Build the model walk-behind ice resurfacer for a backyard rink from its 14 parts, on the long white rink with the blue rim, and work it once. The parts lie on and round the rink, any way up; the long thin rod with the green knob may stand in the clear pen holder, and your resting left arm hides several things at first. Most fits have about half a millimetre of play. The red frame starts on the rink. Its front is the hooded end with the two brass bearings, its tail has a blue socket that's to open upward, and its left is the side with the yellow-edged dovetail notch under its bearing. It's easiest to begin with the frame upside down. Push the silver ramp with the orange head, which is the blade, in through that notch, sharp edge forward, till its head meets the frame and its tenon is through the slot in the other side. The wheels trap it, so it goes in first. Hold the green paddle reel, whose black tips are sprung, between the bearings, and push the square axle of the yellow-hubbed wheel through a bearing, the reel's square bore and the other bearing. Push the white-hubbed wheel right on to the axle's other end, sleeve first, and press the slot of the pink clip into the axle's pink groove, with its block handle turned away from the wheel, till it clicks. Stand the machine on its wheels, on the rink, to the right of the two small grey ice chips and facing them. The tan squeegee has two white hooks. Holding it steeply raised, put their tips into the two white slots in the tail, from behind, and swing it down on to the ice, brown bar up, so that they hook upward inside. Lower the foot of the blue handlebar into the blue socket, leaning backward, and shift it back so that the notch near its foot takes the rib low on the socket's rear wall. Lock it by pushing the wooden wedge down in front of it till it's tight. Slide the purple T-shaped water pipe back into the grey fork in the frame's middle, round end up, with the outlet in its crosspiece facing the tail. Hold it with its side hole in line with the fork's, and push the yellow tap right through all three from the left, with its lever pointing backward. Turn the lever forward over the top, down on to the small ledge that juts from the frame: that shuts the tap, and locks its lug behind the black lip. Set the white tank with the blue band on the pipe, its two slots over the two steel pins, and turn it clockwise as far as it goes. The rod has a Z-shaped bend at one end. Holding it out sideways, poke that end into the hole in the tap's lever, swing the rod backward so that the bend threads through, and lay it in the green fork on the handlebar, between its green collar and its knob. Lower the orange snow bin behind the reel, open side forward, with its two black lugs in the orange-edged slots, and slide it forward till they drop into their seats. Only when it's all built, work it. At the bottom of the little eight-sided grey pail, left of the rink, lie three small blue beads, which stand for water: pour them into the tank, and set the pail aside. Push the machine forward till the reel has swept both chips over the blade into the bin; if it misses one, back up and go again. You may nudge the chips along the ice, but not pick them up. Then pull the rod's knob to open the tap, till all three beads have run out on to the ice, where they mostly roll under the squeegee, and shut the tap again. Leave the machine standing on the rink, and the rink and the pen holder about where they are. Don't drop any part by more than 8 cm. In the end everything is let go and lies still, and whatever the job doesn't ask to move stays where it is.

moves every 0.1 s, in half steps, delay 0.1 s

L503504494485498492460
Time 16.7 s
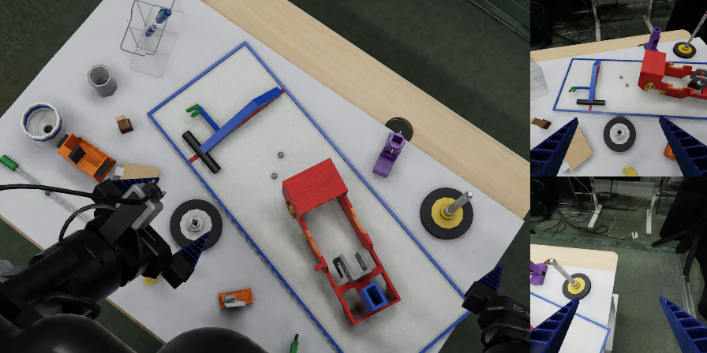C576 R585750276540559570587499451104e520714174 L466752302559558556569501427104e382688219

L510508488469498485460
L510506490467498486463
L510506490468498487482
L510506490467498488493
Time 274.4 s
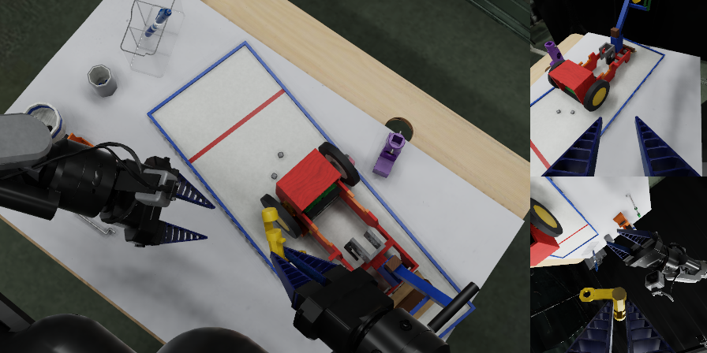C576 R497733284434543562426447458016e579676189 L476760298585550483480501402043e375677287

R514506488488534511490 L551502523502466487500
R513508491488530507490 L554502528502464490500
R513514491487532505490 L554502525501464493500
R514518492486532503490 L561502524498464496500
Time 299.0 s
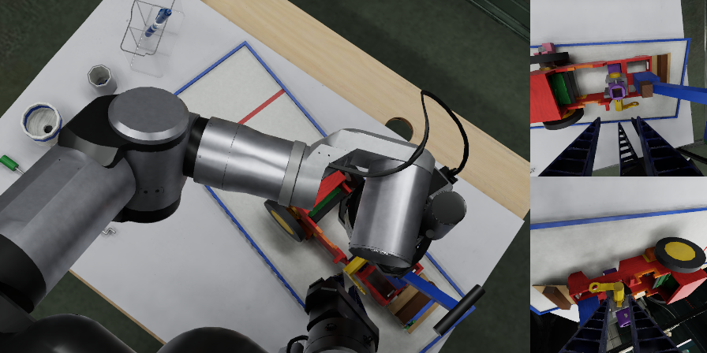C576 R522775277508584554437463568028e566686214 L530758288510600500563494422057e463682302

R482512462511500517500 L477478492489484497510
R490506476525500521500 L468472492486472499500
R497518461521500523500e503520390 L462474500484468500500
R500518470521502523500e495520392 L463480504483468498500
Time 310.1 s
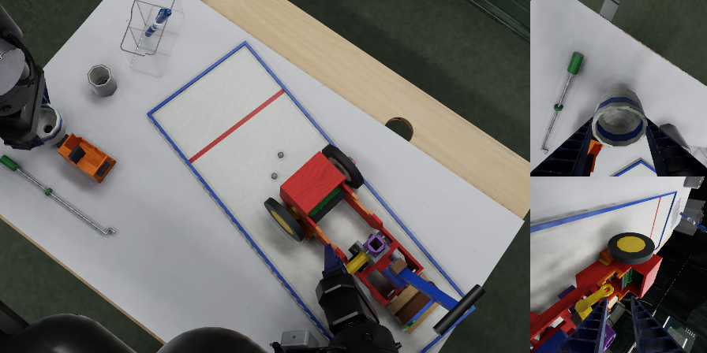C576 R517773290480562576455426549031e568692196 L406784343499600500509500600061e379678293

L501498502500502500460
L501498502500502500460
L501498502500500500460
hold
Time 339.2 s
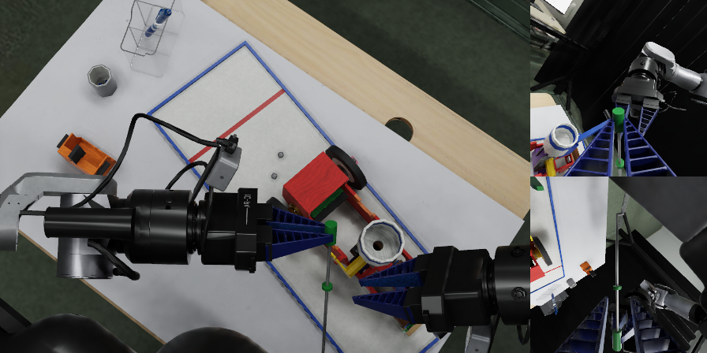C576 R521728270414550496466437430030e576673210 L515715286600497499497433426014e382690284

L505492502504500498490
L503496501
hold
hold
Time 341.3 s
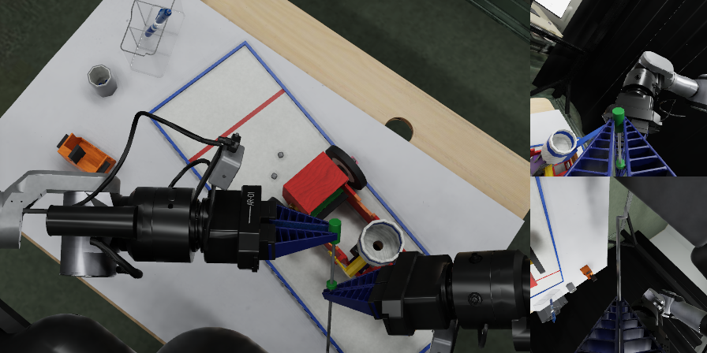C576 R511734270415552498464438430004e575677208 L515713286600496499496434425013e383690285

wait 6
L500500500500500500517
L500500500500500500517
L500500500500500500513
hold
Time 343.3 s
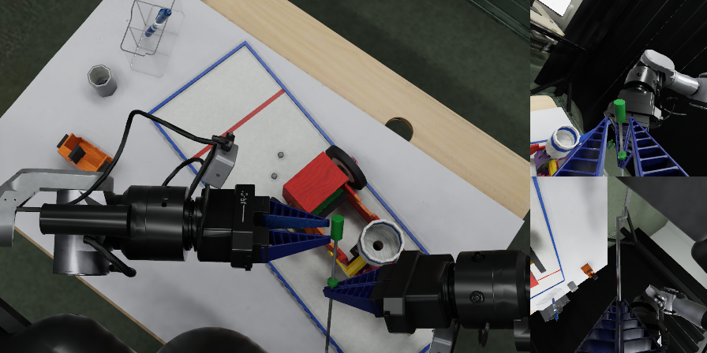C576 R512732271413550500462435434004e575677208 L512715287600498499498434425029e381688285

R518484520487522509497 L470538516496498518500
R518480525484526513497 L490560528496496531500
R514490518489518508497 L499536519498498522500
R511494512489518508497 L496534518499500519500
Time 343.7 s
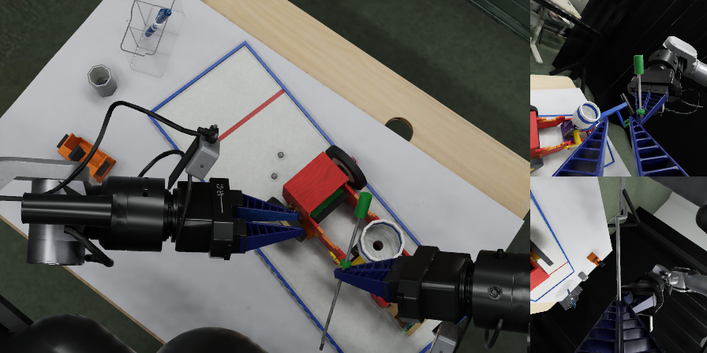C576 R515729276411544510458427447004e576677205 L506724291599514500509433426029e377681287

R511488517484524513497 L490554524499500528500
R509492509487516509497 L492542520501500522500
R506494508487516509497 L487540518498500522500
R508494511484522513497 L478554523497498529500
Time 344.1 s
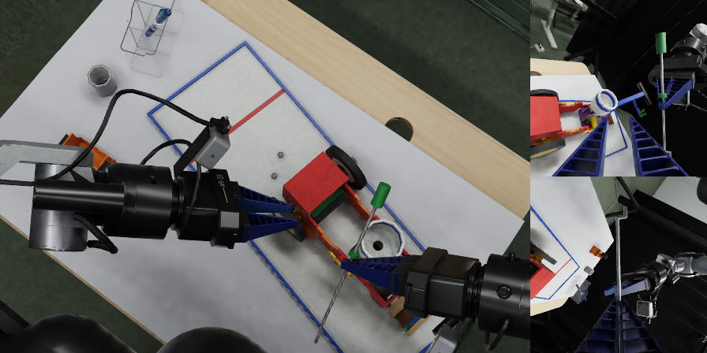C576 R516727279410539518457419460004e576678202 L504733295596530500521435427029e379678292

R507498505487516509497 L484542520501498522500
R505498504487514509497 L479540520500500521500
R504498507482520514497 L468552526499500528500
R504500503486516512497 L474542523502500524500
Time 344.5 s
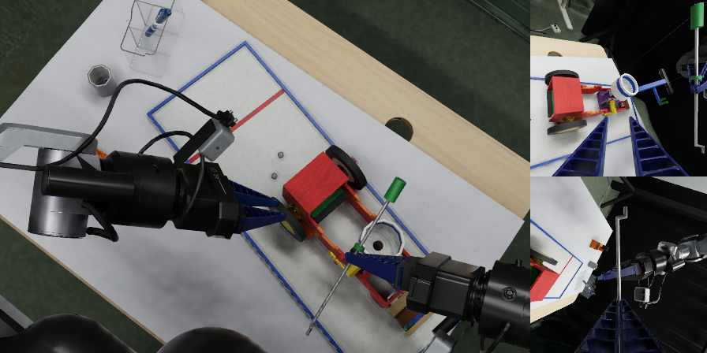C576 R517726281410534526460412475004e576678199 L499743299588547501533439428029e381673297

R503502501486514512497 L472536520499500523500
R503500505482518514497 L461546525497500529500
R504502503485514510497 L468540524501500522500
R503502501485514510497 L465536523501500522500
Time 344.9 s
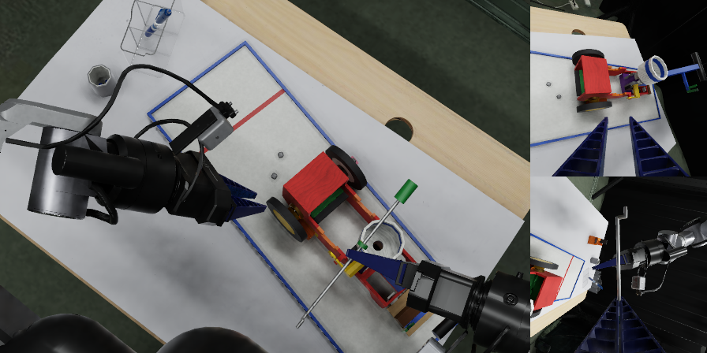C576 R518726282410529534466406490004e576680195 L492752304578562500543446428029e384667304

R501504502482518514497 L452542525499500528500
R499506498484514513497 L459534529501500522500
R498506496483512511497 L458530527499500523500
R502506499482516512497 L447534528499500528500
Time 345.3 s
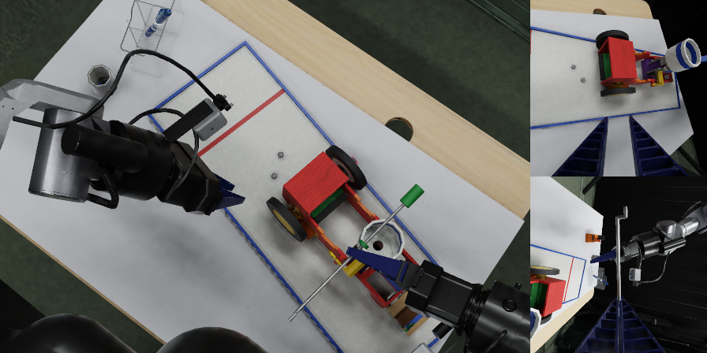C576 R518726283412525540474403504004e576680191 L484759308566575500552453429029e388662309

R499508498484514513497 L452528530502500524500
R498508496484512513497 L451526526499498523500
R499508498482514514497 L444526530498498526500
R498508496483514511497 L446524531499498523500
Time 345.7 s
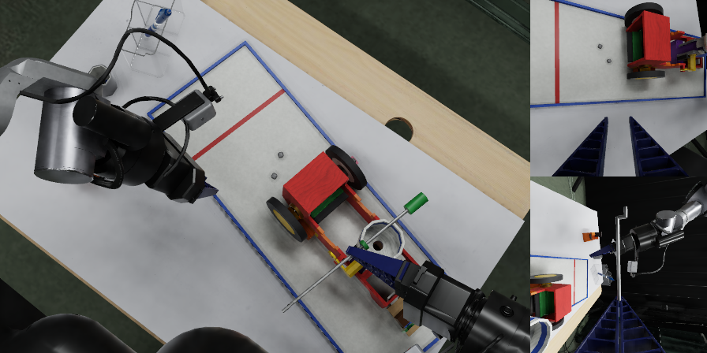C576 R518727283414522547485403518004e576681188 L473766313551586499560463429029e392657312

R497508495482514512497 L445518529499498523500
R498506496481514515497 L437518531496498527500
R498508496484512513497 L444514530497498524500
R498508496484512513497 L444512530498496522500
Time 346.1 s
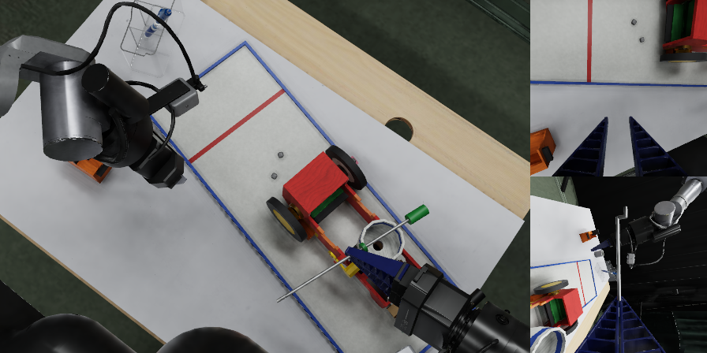C576 R518728283418520553496405531004e576681184 L461770319534594497567473430029e394655313

R498510496481514515497 L439510526495496525500
R497510495482514512497 L441508525496496522500
R497508495482514512497 L443504526496496522500e500506500
R497508495481514515497 L434502524494494526500
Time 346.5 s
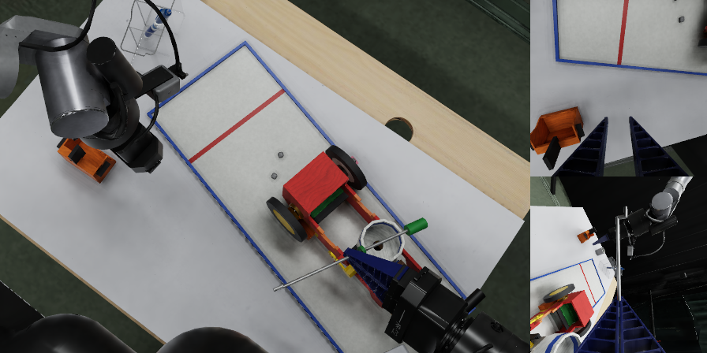C576 R517729283422520559509410542004e576681181 L448772323518598494572483433029e395654314

R497508495484512513497 L446500522493492522500
R497510495482512512497 L443496521492492523500
R496510497478514514497 L438490519488492524500
R495508496483512511497 L449492518492492520500
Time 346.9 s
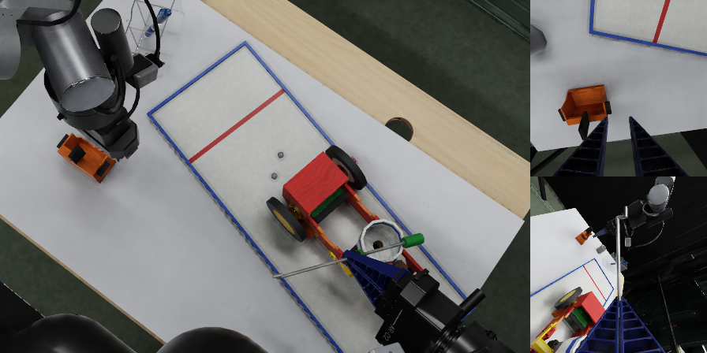C576 R517731283426520564523418553004e576680179 L435771327500599488577492437029e396655315

R497508495482512514497 L447488515490490519500
R497512495477516517497 L438482511485488524500
R497510495485512510497 L455486513492490518500
R494508494483512511497 L486496508498496505500
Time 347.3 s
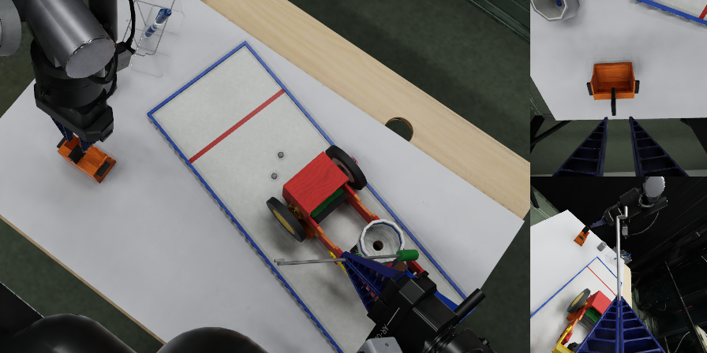C576 R516733283430522568536428560004e576679177 L423768329486597479582499443029e399656316

R498512496475518518497
R495512496474518519497
R494512494474518519497
R495510496473520517497
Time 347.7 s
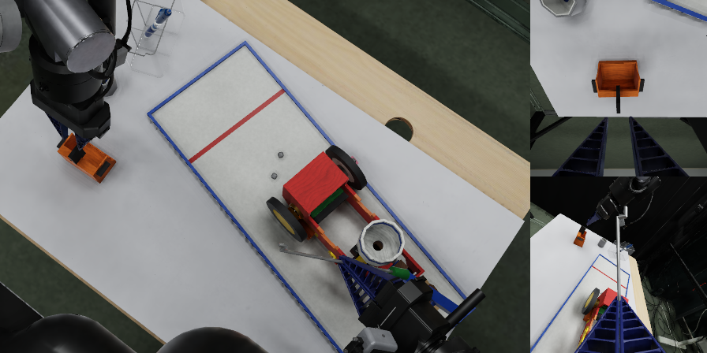C576 R516735282437526573552445565004e577678176 L422768330485597479582500443029e399656316

R495510496473520517497
R494510497474518516497
R494510497474520516497
R495510496474520516497
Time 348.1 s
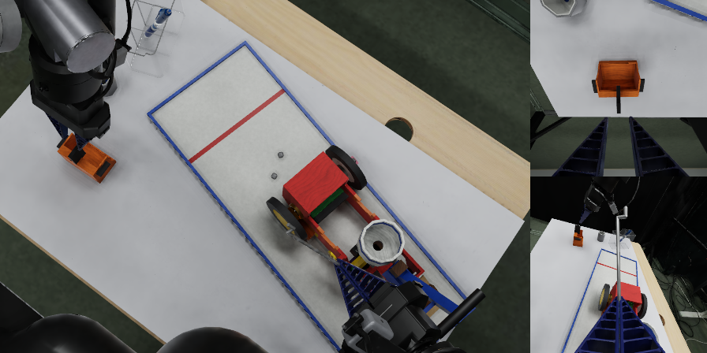C576 R516737282445534576568465565004e577676175 L422768330485597479582500443029e399656316

R494510494474520516497
R495512496474520514497
R494510497474520514497
R494510497474522514497
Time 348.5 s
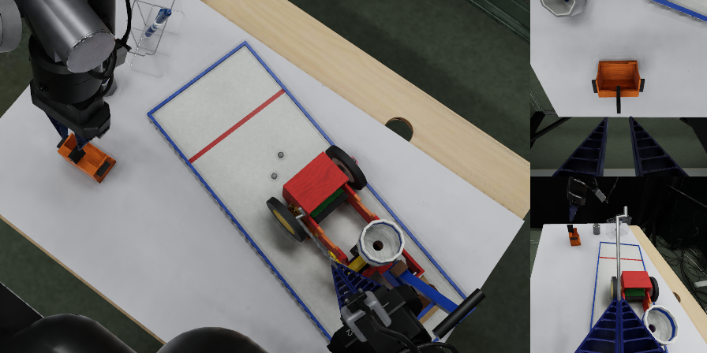C576 R515740281453543577581486557004e578676176 L422768330485597479582500443029e399656316

R491510496474522514497
R491510496474522511497
R494510497474522511497
R492512498474524511497
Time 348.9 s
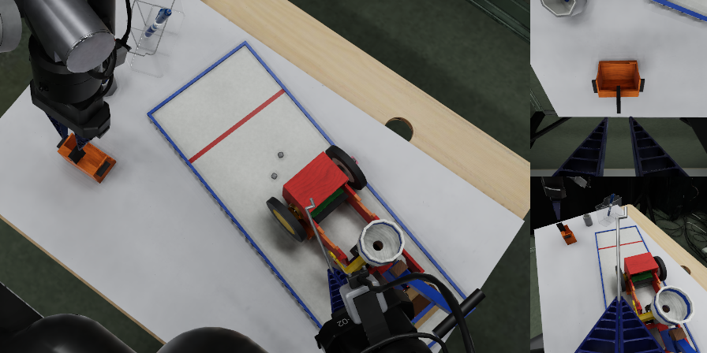C576 R514744280461555574590505543004e577677179 L422768330485597479582500443029e399656316

R494512497475524509497
R490512494475524509497
R492516493474524507497
R490516494476524506497
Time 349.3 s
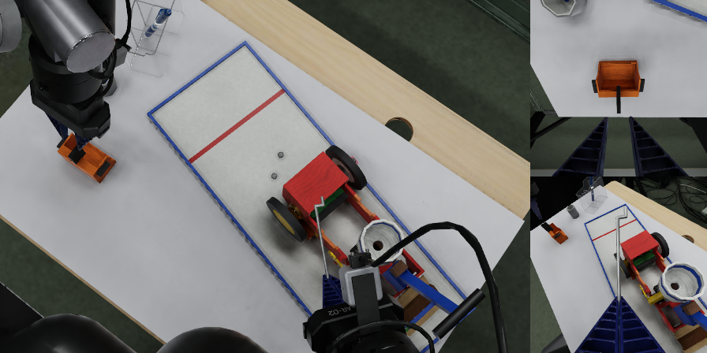C576 R513748278472569567596520521004e575683185 L422768330485597479582500443029e399656316

R489518492475526504497
R485522490475526504497
R485524490477526503497
R487530484475528500497
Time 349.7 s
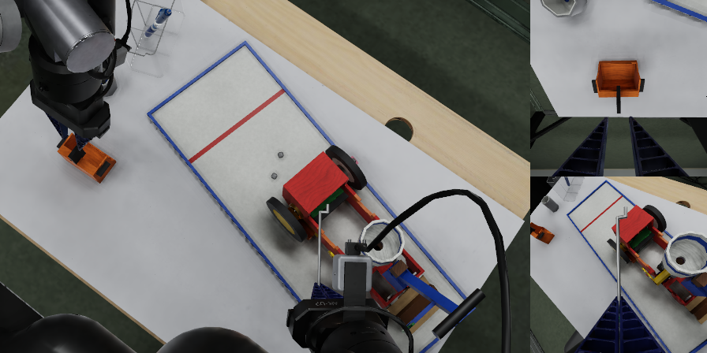C576 R510752276480579559597524500004e570689191 L422768330485597479582500443029e399656316

R485532481474528498497
R482538480476528497497
R481544476477528494497
R476550468477526494497
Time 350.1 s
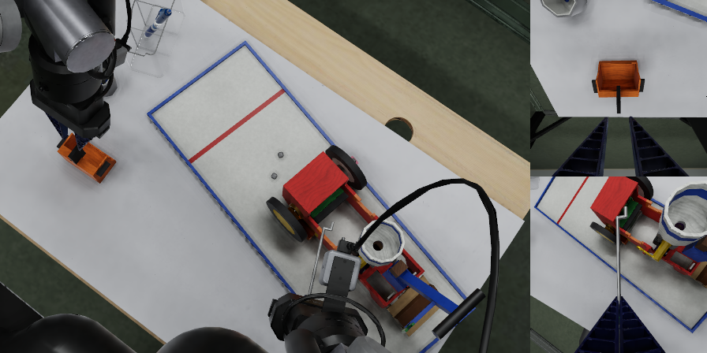C576 R507760271493589546595520475004e561698199 L422768330485597479582500443029e399656316

R476548468480524492497
R485536476486516494497
R492532486491510496497
R500534491494508497497
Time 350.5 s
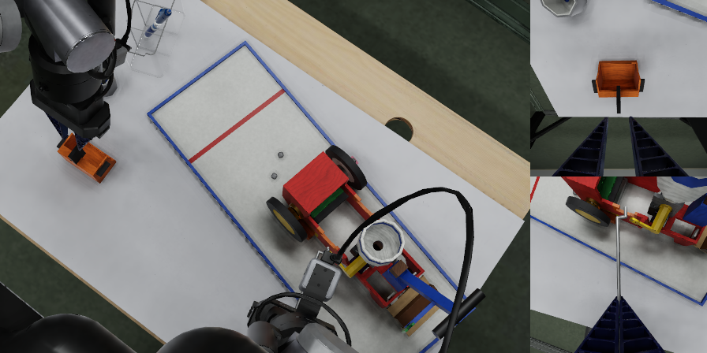C576 R503768266503594535591512460004e551704203 L422768330485597479582500443029e399656316

R498534492495506498497
R498526496
R498522496497504499497
R498518496
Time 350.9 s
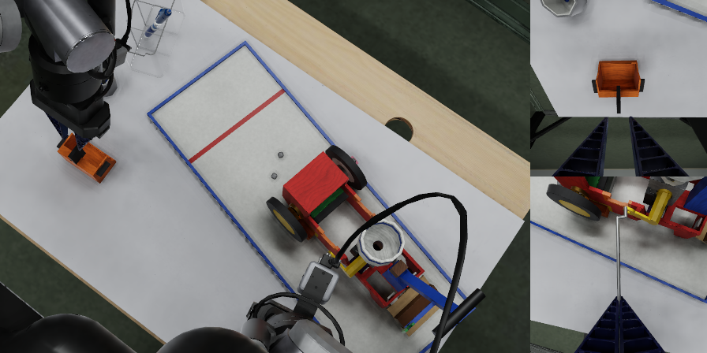C576 R503774265506595532589510456004e549706203 L422768330485597479582500443029e399656316

R499514498499502498497
R499514498497502499497
R498514496
R498514496497502499497
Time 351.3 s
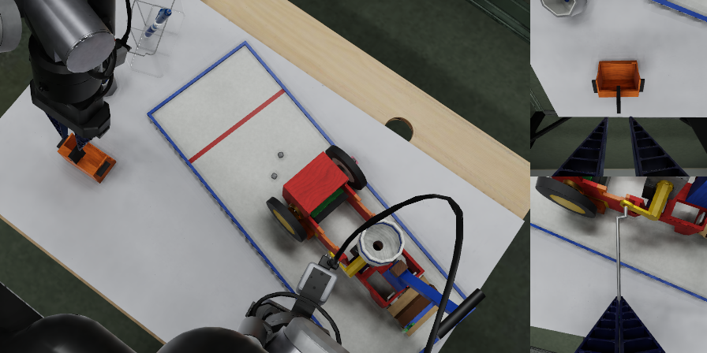C576 R503776265507595531589508454004e547706204 L422768330485597479582500443029e399656316

R499510498
R499506498
hold
hold
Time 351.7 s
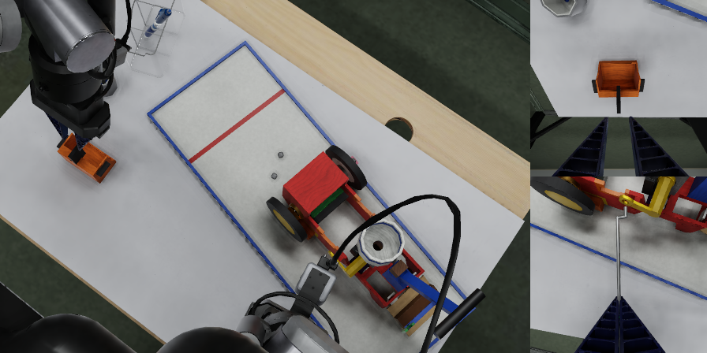C576 R503778265507595530588508454004e546707204 L422768330485597479582500443029e399656316

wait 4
R501500502502502499497
R502500504
R501500506
R504500507
R506498511
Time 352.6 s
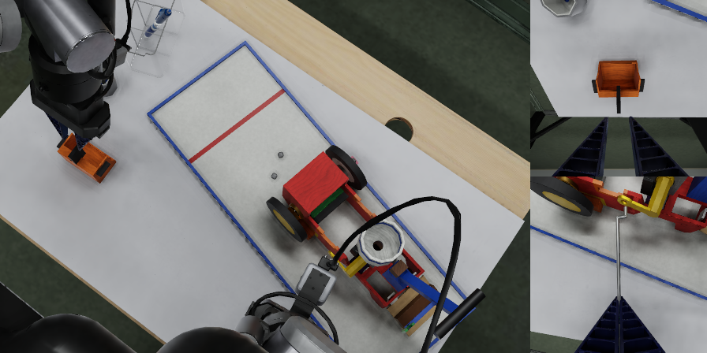C576 R503778265508595530588507453004e546707204 L422768330485597479582500443029e399656316

R506498511
R504498512
R506500511
R506500511
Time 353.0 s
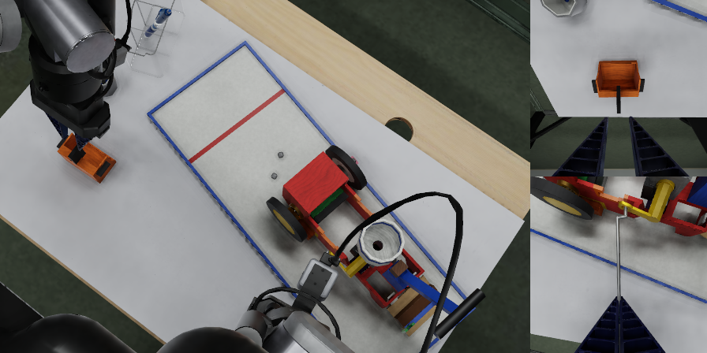C576 R504778267508595530588507453004e546707204 L422768330485597479582500443029e399656316

R506498511
R504498507e509492509
R502498504e508494507
hold
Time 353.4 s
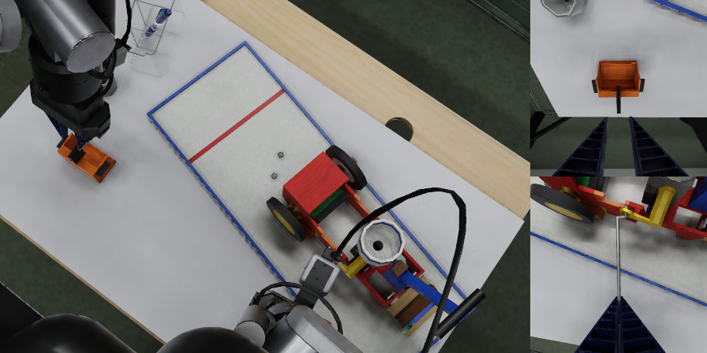C576 R504778268508595530588508453004e546706206 L422768330485597479582500443029e399656316

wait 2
R503500501
R504500500501500497497
R512496496496490497497
R519492492491478500497
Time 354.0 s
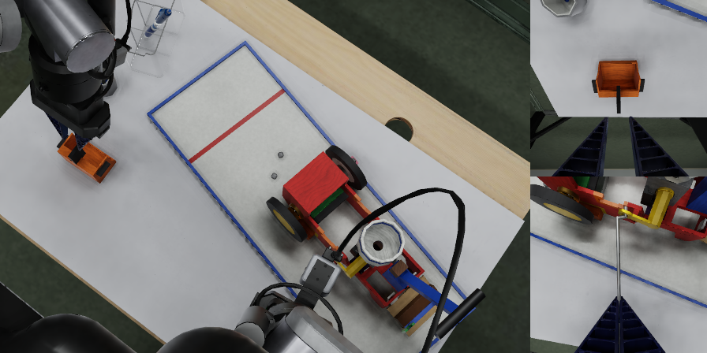C576 R505778267508595530589507454004e548705206 L422768330485597479582500443029e399656316

R527488495491476500497
R525488496491476500497
R523488497489476501497
R525486500489476501497
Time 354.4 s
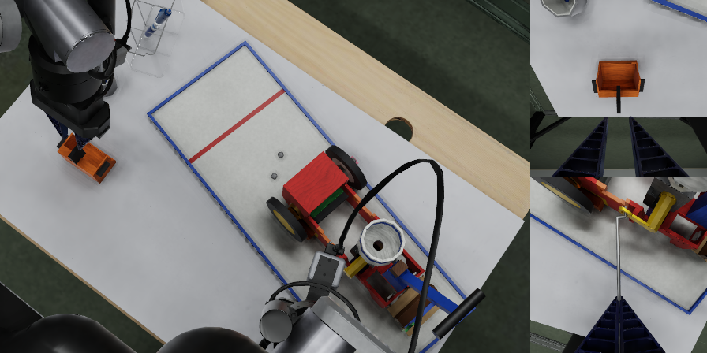C576 R509777265503597523596504471004e553701208 L422768330485597479582500443029e399656316

R526486502489476501497
R525486505489478501497
R525486505488478502497
R526486506487478500497
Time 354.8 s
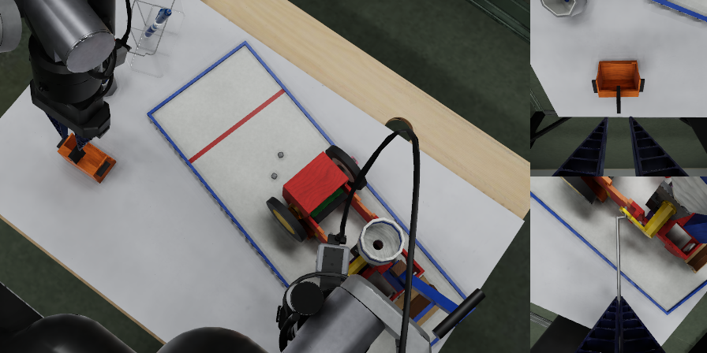C576 R513774264498599514599504489004e558696211 L422768330485597479582500443029e399656316

R527484508487478500497
R524484507485476501497
R524484510484478500497
R522482511484478500497
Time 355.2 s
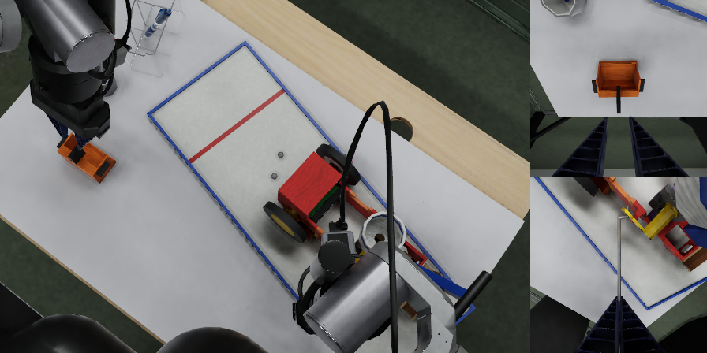C576 R518772265495600502600505506004e560691217 L422768330485597479582500443029e399656316

R522482511482478500497
R523482513479478500497
R525482516479480500497
R526482518481482499496e480460556
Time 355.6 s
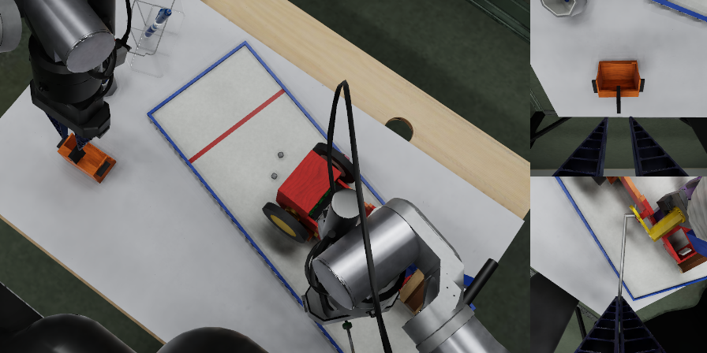C576 R521768266495599486597508523004e557686226 L422768330485597479582500443029e399656316

R526482523481482499496e476456561
R528484526479480500496
R526490523485482501496
R524494515490488503496
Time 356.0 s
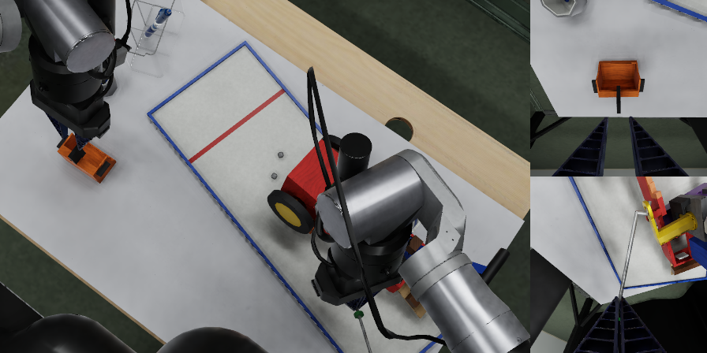C576 R525764270496595470592515537005e551679238 L422768330485597479582500443029e399656316

R521496509490490503495e482476526
R515498508496494500495e491476521
R519500510497494499495
R519502510496490505495
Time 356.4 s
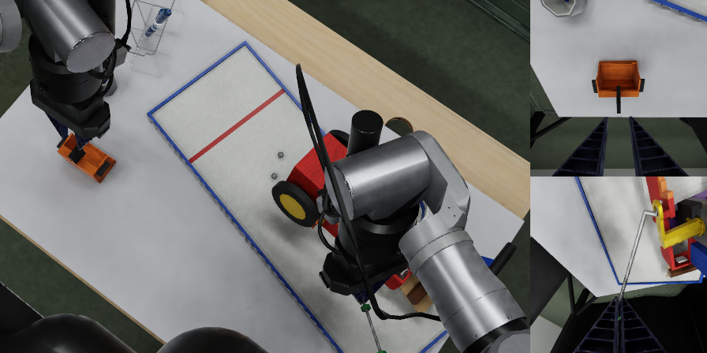C576 R527764271495594465589520541006e547676242 L422768330485597479582500443029e399656316

R522500511494490506495
R519500510496494502495
R511500508
R505502504e500490504
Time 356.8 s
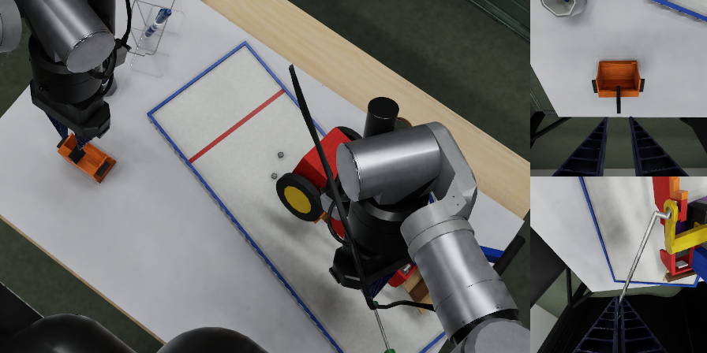C576 R529764272494592461585525546006e543675245 L422768330485597479582500443029e399656316

R505502504e502490504
R507500505
R506500503
R505500504
